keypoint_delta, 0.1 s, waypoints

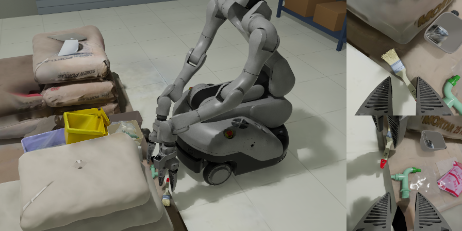R -101 1304 1456, -16 90 -40, -97 -22 -11, 65. L -31 1307 1278, -5 98 -18, -80 7 59, 65. Camera 1320, 0 56 83, 100 0 0

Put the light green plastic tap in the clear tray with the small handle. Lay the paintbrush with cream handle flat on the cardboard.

R499501498472495498527506504 L500504503525498481478503524
